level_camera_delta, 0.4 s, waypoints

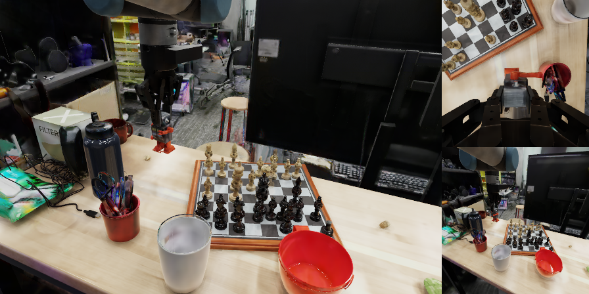R -124 245 613, -1 100 -1, -49 -1 -87, 27. Camera 514, 2 47 88, 100 -4 0

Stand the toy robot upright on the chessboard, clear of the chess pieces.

R626537577500480500473
